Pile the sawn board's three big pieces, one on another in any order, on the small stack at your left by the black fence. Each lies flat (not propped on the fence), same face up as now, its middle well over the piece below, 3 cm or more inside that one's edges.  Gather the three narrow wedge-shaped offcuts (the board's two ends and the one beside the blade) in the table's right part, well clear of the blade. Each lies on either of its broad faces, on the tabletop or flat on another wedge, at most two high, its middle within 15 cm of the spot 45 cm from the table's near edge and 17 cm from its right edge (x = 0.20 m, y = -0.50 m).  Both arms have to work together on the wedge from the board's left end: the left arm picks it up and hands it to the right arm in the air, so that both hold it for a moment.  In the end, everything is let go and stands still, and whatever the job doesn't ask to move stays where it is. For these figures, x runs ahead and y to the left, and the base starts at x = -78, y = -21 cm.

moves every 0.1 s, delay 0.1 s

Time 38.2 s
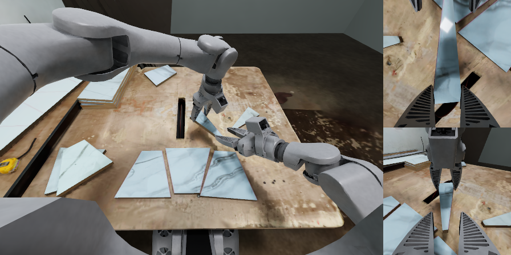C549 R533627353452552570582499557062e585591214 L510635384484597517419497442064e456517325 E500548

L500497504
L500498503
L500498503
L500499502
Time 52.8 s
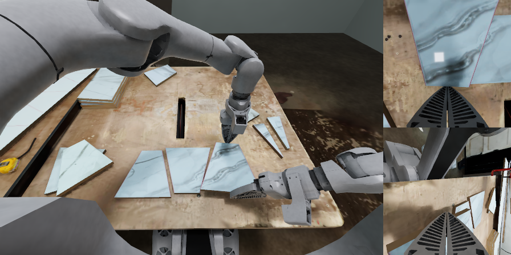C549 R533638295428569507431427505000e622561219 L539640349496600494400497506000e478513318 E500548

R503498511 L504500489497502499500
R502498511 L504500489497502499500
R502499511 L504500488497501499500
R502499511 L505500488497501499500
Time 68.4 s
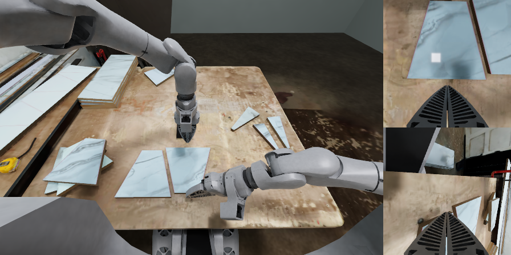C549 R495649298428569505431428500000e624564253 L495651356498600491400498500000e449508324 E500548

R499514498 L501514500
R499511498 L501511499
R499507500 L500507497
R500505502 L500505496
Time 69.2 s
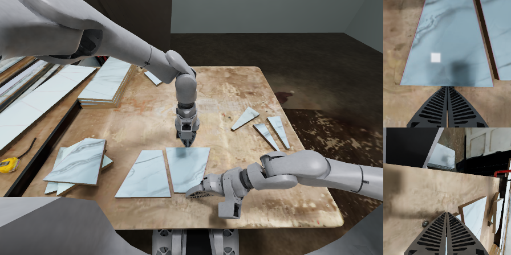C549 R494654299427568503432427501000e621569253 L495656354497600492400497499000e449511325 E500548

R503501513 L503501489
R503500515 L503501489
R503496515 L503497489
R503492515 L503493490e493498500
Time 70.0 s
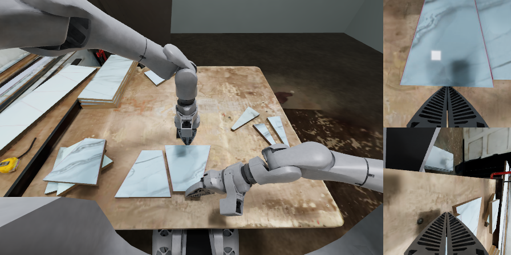C549 R494645299427568501432427501000e623566254 L495648354497600494400497499000e445505324 E500548

R503474515503502499500e504494500 L504473490
R503477510 L504474486497501499500
R504487512 L504484487497501499500
R504496514502502499500 L504494489497501499500
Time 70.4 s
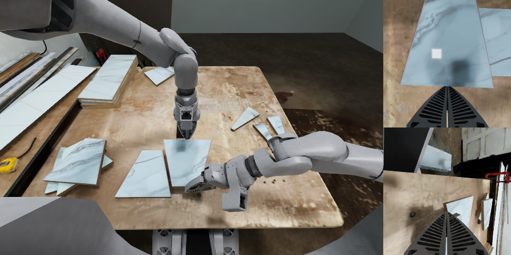C549 R494636299427568501432427500000e624563254 L495639354497600494400497498000e443500323 E500548

R503499514502502499500 L504499489497501499500
R503500514502502499500 L504499489497501499500
R502500513502502499500 L504499488497501499500
R502499513502502499500 L504500488497502499500
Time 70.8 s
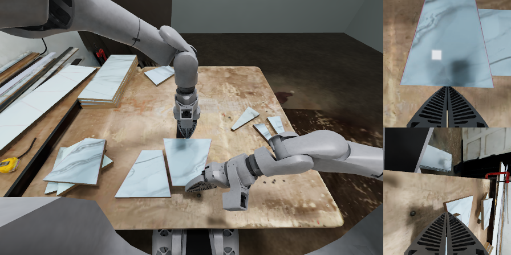C549 R494636299427569501431427501000e625563254 L495639354497600494400497498000e443499323 E500548

R502499513502502500500 L504500488497502499500
R502499514502502500500 L504499488497501499500
R502500514502502500500 L504500489497501499500
R503500514502502499500 L504500489497501499500
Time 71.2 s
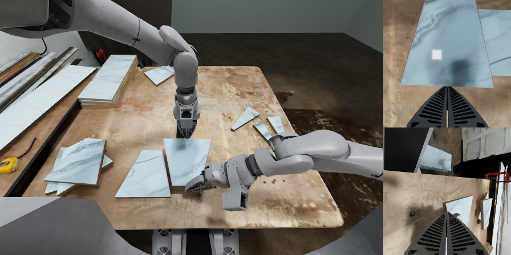C549 R494636299427568501432427501000e625563255 L495639354497600494400497498000e443499323 E500548

R503500514502502499500 L504500488497501499500
R502500513502502499500 L504500488497502499500
R502499513502502500500 L504500488497502499500
R502499513502502500500 L504500488497501499500
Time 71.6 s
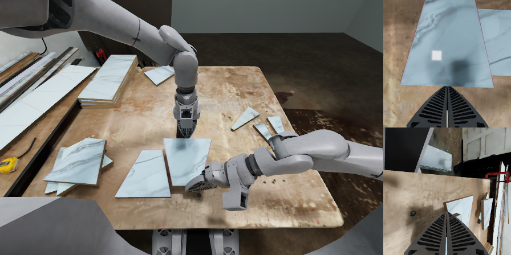C549 R494636299427569501431427501000e625563255 L495638354497600494400497498000e443499323 E500548

R502500513502502499500 L504500488497501499500
R502500513502502499500 L504500488497501499500
R502500513502502499500 L504500488497501499500
R502499513502502500500 L504500488497501499500
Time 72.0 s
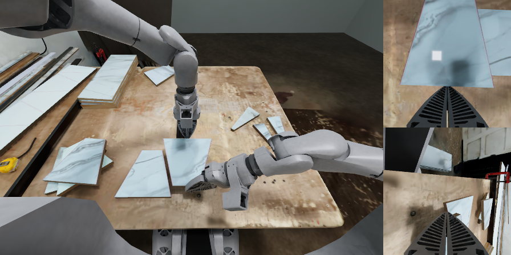C549 R494636299427569501431427501000e625563255 L495638354497600494400497498000e443499323 E500548

R502499513502502500500 L504500488497501499500
R502499513502502500500 L504500488497501499500
R502500513502502499500 L504500488497501499500
R503500513502502499500 L504500488497501499500
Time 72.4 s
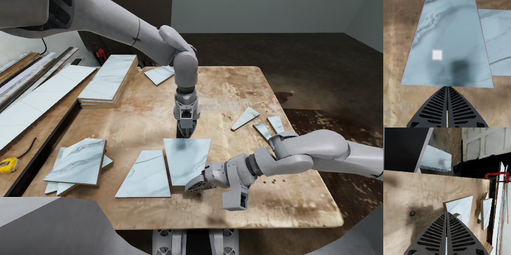C549 R494636299427568501432427501000e625563255 L495638354497600494400497498000e443499323 E500548

R503500513502502499500 L504500488497501499500
R502499513502502500500 L504500488497501499500
R502499513502502500500 L504500488497501499500
R494499514502502499500 L495500487497501499500
R486500516502502499500 L487500485497501499500
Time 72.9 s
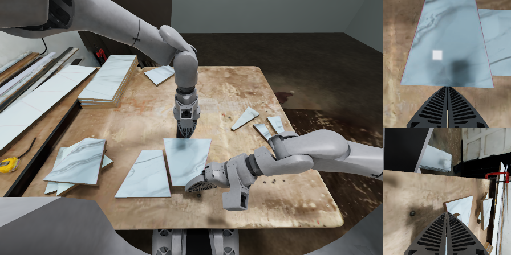C549 R494636299427569501431427501000e624564255 L495638354497600494400497498000e442499322 E500548

R474499518502503500500 L477500485498502499500
R469498519503503500500 L471499486498502499500
R467498520503503500500 L468499486497501499500
R466498520503503500500 L469499485496502499500
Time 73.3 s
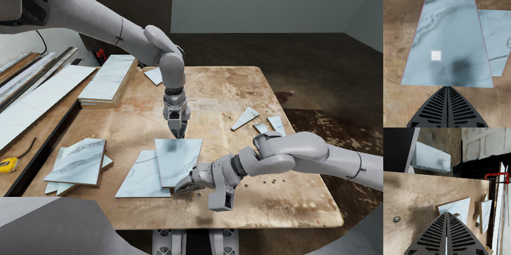C549 R483636299427569500431427501000e617573258 L484638353497600495400497497000e434497321 E500548

R466498521503503500500e467530509 L469499485497502499500
R466498521503503500500e465527509 L469500484497502499500e470502491
R466498519503503500500 L469500483496502499500e470504491
R466499518503503500500 L469502481495502499500
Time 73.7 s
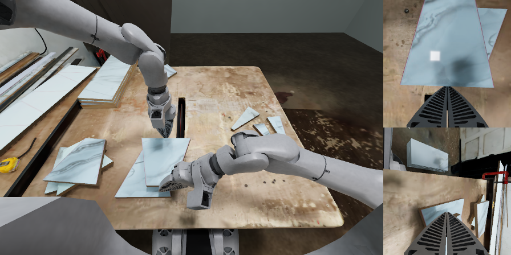C549 R468636299427569500431427500000e603585261 L468638354497600495400497498000e423496317 E500548

R466498520503503500500 L468502482496502499500
R467498521503504499500 L469501483496502499500
R467497521503504499500 L470500483496501499500
R467497522503504500500 L469500483496501499500
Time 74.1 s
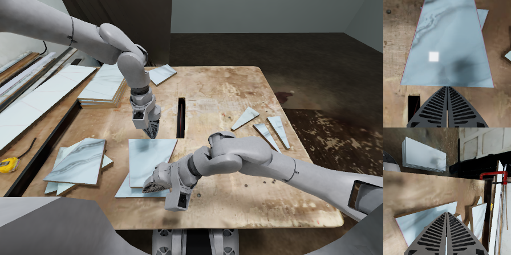C549 R453636298427569500431427500000e590592265 L454638353496600495400496498000e414496313 E500548

R467498522503504500500 L469500484496502498500e476506487
R467498522503504499500 L469501484496502498500e477507487
R467498521503503499500 L468503482496501499500
R467497521503503500500 L468503483496501499500
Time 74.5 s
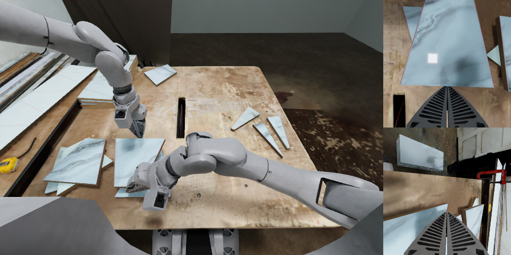C549 R441636299427569500431427500000e578595267 L441637353496600495400496498000e406497309 E500548

R467498522503504500500 L469502484496501498500
R467498521503504499500 L468502484496501499500
R467498521503504499500 L468501483495502499500
R467497521503504499500 L468501484496502499500
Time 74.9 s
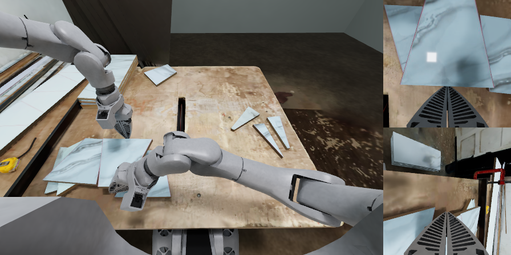C549 R425636299427568500432427500000e564595270 L426637354496600495400496498000e400499304 E500548

R467498521503504500500 L468502483496501499500e485509488
R467498521503503500500 L468502483496501499500e486509489
R467498518503503500500e470491513 L466505480495501499500
R466496520503503500500 L467503481495501499500
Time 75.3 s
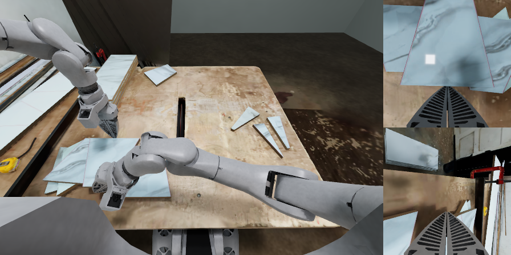C549 R412637298427569500431427500000e551594272 L411637353496600495400496498000e396500300 E500548

R466496522503504500500 L468503483496501499500
R466496520502504500500 L468503481496501499500
R466497519503503500500 L467503480495501498500
R468497520503503499500 L470503480495501499500
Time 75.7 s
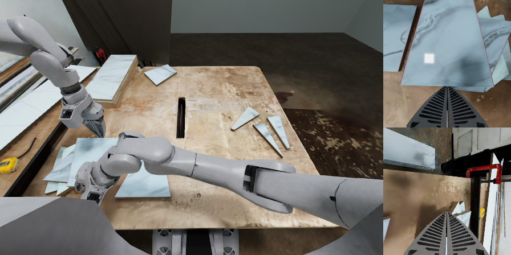C549 R398636299427568500432427500000e539590274 L398637354497600496400497499000e393502298 E500548

R480497519503503499500 L481504479495501499500
R484497519503503500500 L485504479495501499500
R484499519502503500500 L484504479494500499500e504497504
R485499519503503500500 L485503479494500499500e505496505
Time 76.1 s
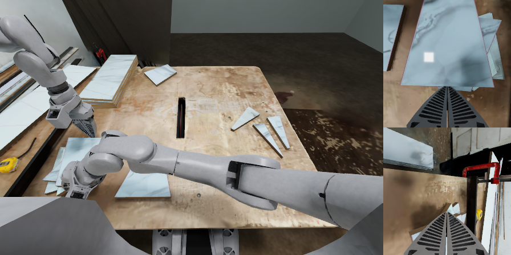C549 R389636299427569499431427500000e531586274 L389638353497600496400497499000e393502297 E500548

R488498520503504500500 L488500484495501500500
R493499519503504499500 L492501483495501500500
R495502517503503499500e496494508 L494505481495500500500
R497504517503503499500e498494509 L495508480495500500500
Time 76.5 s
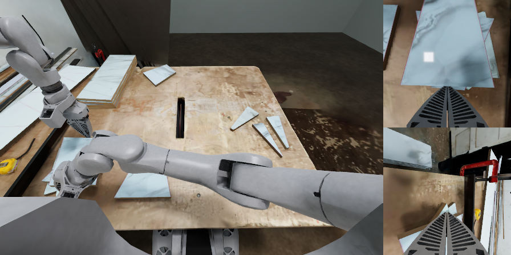C549 R385636299427569500431427499000e527584274 L386637354497600496400497499000e394501299 E500548

R498503519502503500500 L496508480495500499500e505497505
R498503520502504500500 L496508481496500499500e506496506
R499504521503504500500 L497503486496500500500
R500505521503504499500 L499504487496500500500
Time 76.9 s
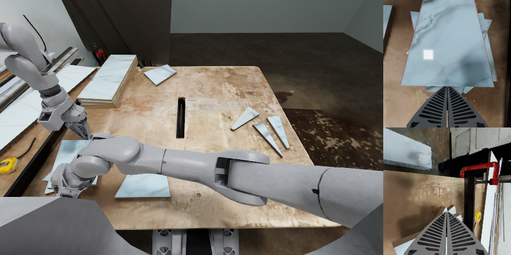C549 R383637298427568500432427500000e526583275 L383639353497600495400497500000e396501300 E500548

R500505519503504499500 L499506484496500499500
R501503518502503499500 L498506483496500499500
R501501518502503500500e501497507 L498504483496499500500e503500503
R502500517502503500500 L498504482495499500500
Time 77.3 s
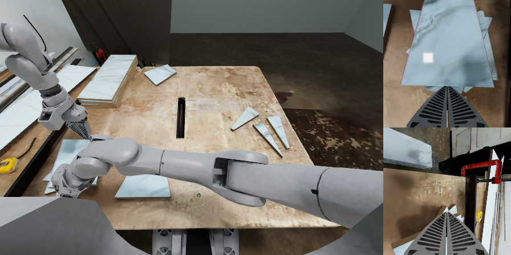C549 R383638298427569500431427500000e525582275 L383640353497600495400497500000e396501301 E500548

R503500521503504499500 L501501486496500500500
R503501519502503499500 L501502485496500500500
R503501518502503499500 L500503483496500500500
R503501518502503499500 L500503483496500499500
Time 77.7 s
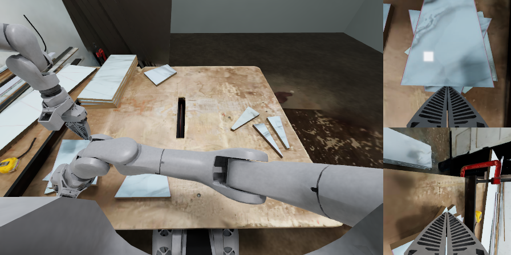C549 R383638299427568500432427500000e525582276 L383640354497600495400497500000e397500302 E500548

R502501518502503500500 L500503483496500499500
R502501518502503500500 L500503483496499500500
R503501518502503499500 L500502483496499500500
R503501517502503499500 L501503483496500499500
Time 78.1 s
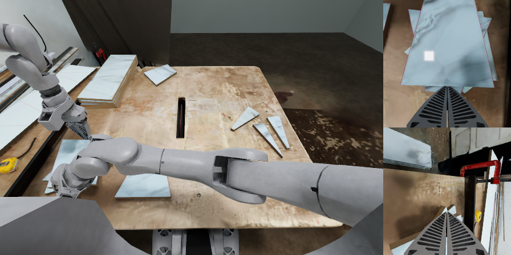C549 R382638299427568500432427500000e525582276 L383640354497600496400497500000e397500302 E500548

R503501517502503499500 L501503483496500499500
R503501517502503499500 L500503482495500500500
R503501517502503499500 L500503482495500500500
R503501517502503499500 L500503482496499500500
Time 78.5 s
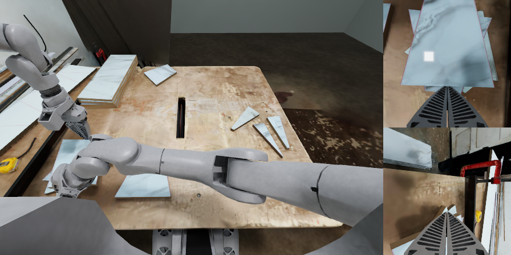C549 R383638299427568500432427500000e525582276 L383640354497600496400497500000e397500302 E500548

R503501517502503499500 L500503482496499500500
R503501517502503499500 L501503483496500499500
R503501517502503499500 L501503483495500499500
R503501517502503500500 L500503483495500500500
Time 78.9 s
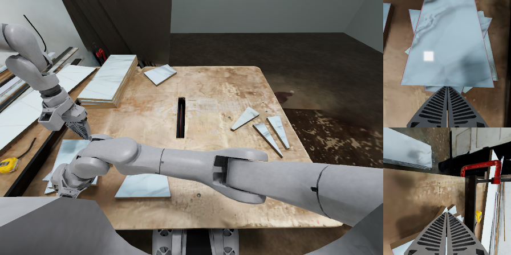C549 R383638299427569500431427500000e525582276 L383640354498600496400497500000e397500301 E500548

R502501517502503500500 L499503482495500500500
R502501517502503499500 L499502482496499500500
R502501516502503499500 L499502482496499500500
R503501517502503499500 L501503482496500499500
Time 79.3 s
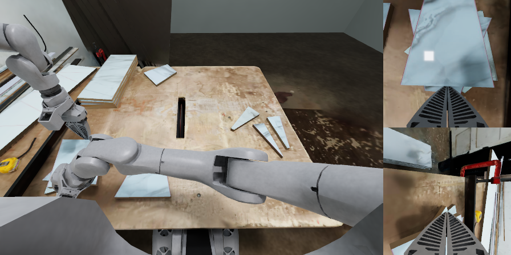C549 R382638299427568500432427500000e525582276 L383640354497600496400497499000e397500302 E500548

R504502517502503499500 L502503482495500499500
R503501517502503499500 L501503482495500500500
R503501517502503500500 L500503482495500500500
R503501517502503500500 L500502482496500500500
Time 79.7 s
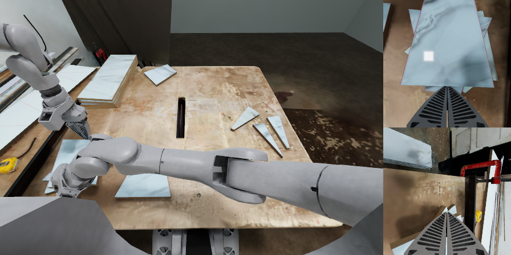C549 R383638299427569500431427500000e525582276 L383640354497600496400497500000e397500302 E500548

R503501517502503499500 L500502482496500499500
R503501517502503499500 L500503482495499499500
R503501517502503499500 L500503482495499500500
R502501517502503499500 L500503482495500500500
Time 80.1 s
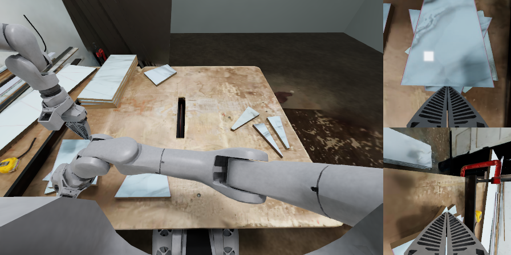C549 R383638299427568500432427500000e526582276 L383640354497600496400497499000e397500302 E500548

R502501517502503499500 L501503482496500500500
R503501517502503500500 L500503482496500500500
R503501517502503500500 L501502482496500499500
R503502517502503499500 L501502482495500499500
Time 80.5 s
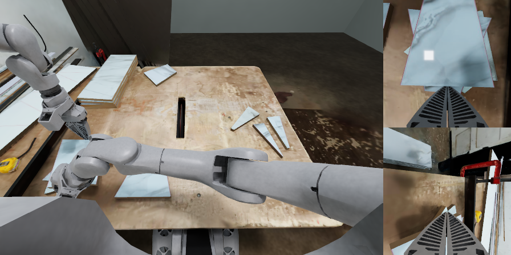C549 R383638299427568500432427500000e525582276 L383640354497600496400497500000e397500302 E500548

R503502517502503499500 L500503482495500500500
R502501517502503499500 L499503482495499500500
R502501516502503499500 L499503482495499500500
R503501516502503499500 L500503481496500500500
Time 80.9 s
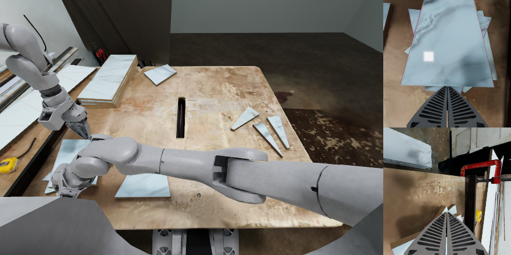C549 R382638299427568500432427500000e525582276 L383640354497600496400497500000e397500302 E500548

R503501517502503499500 L501502482496500499500
R503501517502503500500 L501502482495499499500
R503501517502503500500 L500503482495499500500
R503501516502503499500 L500503482495500500500
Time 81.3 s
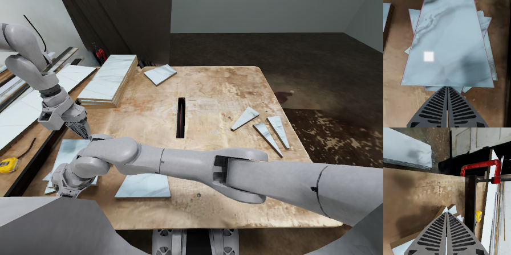C549 R383638299427568501432427500000e525582276 L383640354497600496400497499000e397500302 E500548

R502501516502503499500 L501503481495500500500
R502501516502503499500 L500503481496500500500
R503501516502503500500 L500503482496500499500
R503502517502503499500 L501503482496500499500
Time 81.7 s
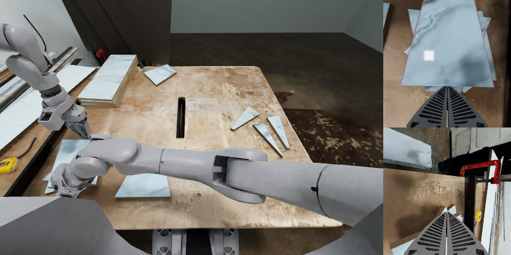C549 R382638299427568500432427500000e525582276 L383640354497600496400497500000e397500302 E500548

R503502517502503499500 L500503482495499500500
R503502517502503499500 L500503482495499500500
R503502517502503499500 L500503482495500500500
R503502517502503499500 L500502482496500499500
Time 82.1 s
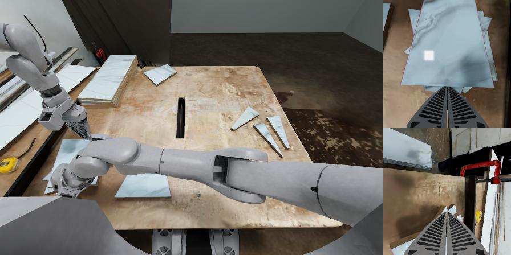C549 R382638299427568500432427500000e525582276 L383640354497600496400497500000e397500302 E500548

R503501517502503499500 L500502482496500499500
R503501517502503499500 L500503482495500500500
R503504513502503499500 L501505486495500500500
R502507508502503500500 L501507491495499500500
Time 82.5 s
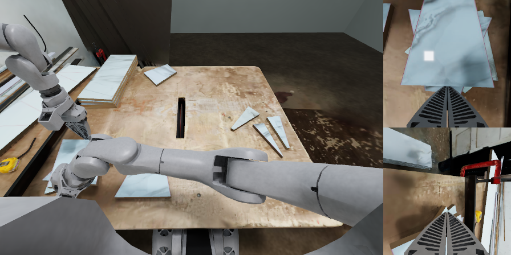C549 R382638299427569501431427500000e525582276 L383640354497600495400497500000e398501302 E500548

R501508505502503500500 L501507492496499500500
R501506502 L502505494497500500500
R500502500 L503501498
R500500497 L502499501e514500512
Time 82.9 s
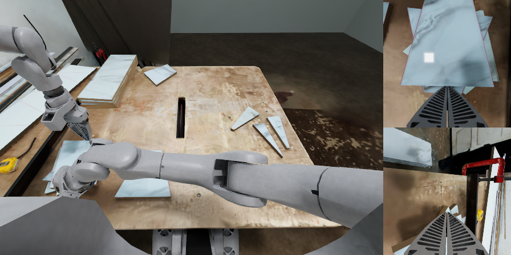C549 R383640299427568504432427501000e526583274 L384642354497600493400497500000e401502306 E500549

R500494493 L500493504e515497512
R501490493 L503485513
R504480493 L506475509
R507472495e506499510 L506467503
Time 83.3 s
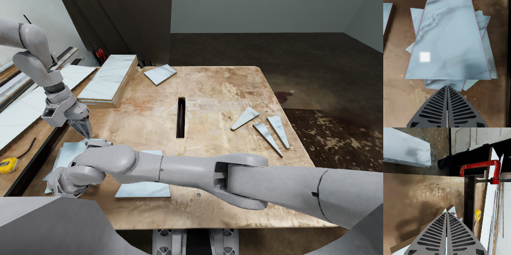C549 R383635296427569504431427500000e528584274 L383638356497600492400497500000e405500308 E500549

R525477498501501500500e524508512 L527474501499500502500
R544488500 L546486498500500505500
R558502500502502499500 L556495496500501506500
R562507500502502499500 L558499498500501507500e519482507
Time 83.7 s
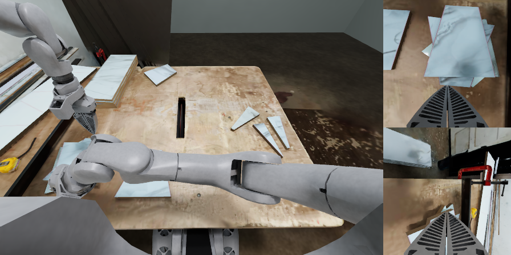C549 R397628295427568506432426500000e541588277 L399632355491599491400491499000e407493308 E500549

R564512498501502498500 L560503499500501507500e528486513
R564515499 L560505501501501507500
R564517498501502499500 L559509498500501507500
R564518499502502499500 L559512497500501508500
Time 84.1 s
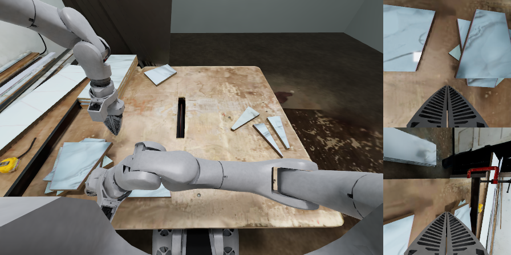C549 R422631294427568509432427500000e564593274 L423634355481598491402481498000e418490313 E500549

R561519496 L558515496500501507500
R558520497501502499500 L555517495500501506500e538514518
R549520497 L546516494499501506500e532517515
R542519496 L538516492499501505500
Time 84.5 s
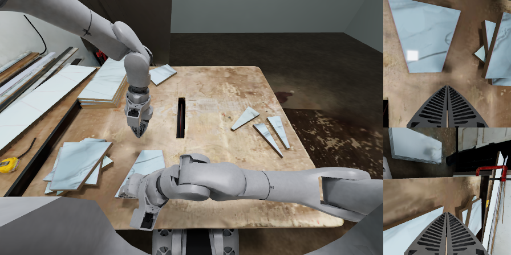C549 R443637293427568512432427500000e586592269 L445639354472596492404472499000e433493319 E500549

R531514497 L528513495499500503500
R524511498501501499500 L522509497499500502500
R512506498 L511505499
R505503497 L505502499
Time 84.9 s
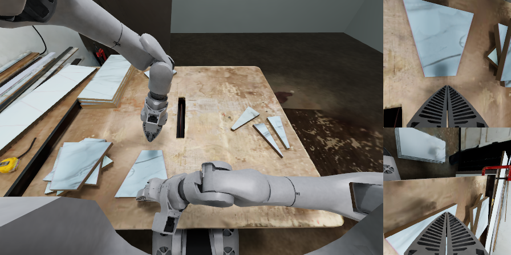C549 R453641293428568513431427500000e596589265 L453643353468594492405468500000e440497322 E500549

hold
hold
hold
hold
hold
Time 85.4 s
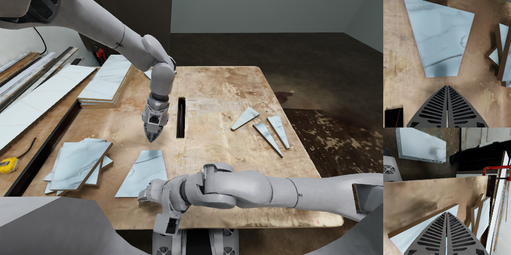C549 R453641293428568513431427500000e596588264 L453643353468594492405468500000e441498322 E500549

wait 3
R498515500 L500515499
R497529500 L499530498
R499522499 L498523498
R500514499 L498515498
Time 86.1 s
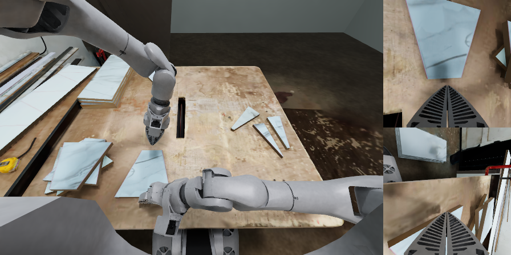C549 R452648293428568514431427501000e596589263 L454650352469595491405469499000e442502323 E500549

R499514499 L499514501
R500515498 L499514500
R500511498 L498511500
R500507501 L498507499
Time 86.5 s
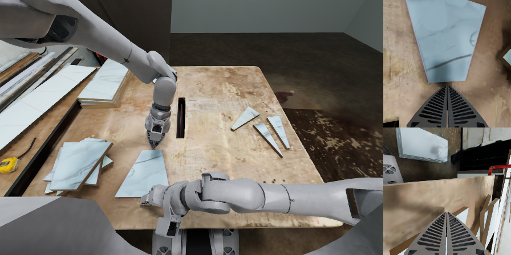C549 R452652293428568514431427501000e596589262 L454654352469595491405469499000e443505324 E500549

R500505503 L498505497
R500502507 L499503494
R500500510 L499502491
R500498514 L499502492
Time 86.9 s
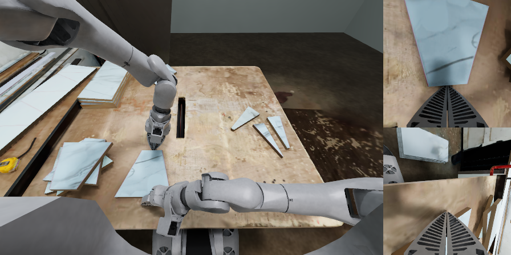C549 R453654294428568513431427501000e595589263 L454656350469595491405469499000e443506324 E500549

R500498514 L499502492
R500497515 L500502492
R501497516 L500502491
R501493516 L500498491
